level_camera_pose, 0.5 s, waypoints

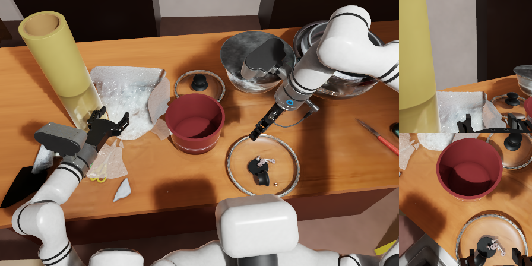R 153 591 408, -17 97 15, 69 1 73, 62. L -232 633 483, 23 25 94, 97 4 -25, 62. Camera 816, 0 83 55, 100 0 0
R538648352483597515569501573062 L442658371523525594597504475062

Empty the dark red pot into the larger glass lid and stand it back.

R540646349484598514568500573062
